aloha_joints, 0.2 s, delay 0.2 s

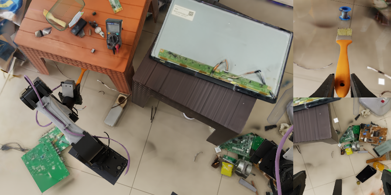R joints -13 74 90 -80 -6 -11, 271 -244 276, 45 0 -89, -1 -100 -1, 90. L joints 80 180 62 77 50 28, 187 530 -253, 84 34 -42, 42 -90 11, 18. Camera 53 29 1021, 21 14 -97, 56 -83 0
[1.403, 3.148, 1.084, 1.338, 0.878, 0.482, 0.20, -0.227, 1.298, 1.571, -1.393, -0.103, -0.189, 1.00]

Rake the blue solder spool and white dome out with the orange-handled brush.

[1.389, 3.232, 1.152, 1.517, 1.043, 0.489, 0.05, -0.227, 1.298, 1.571, -1.393, -0.103, -0.189, 1.00]
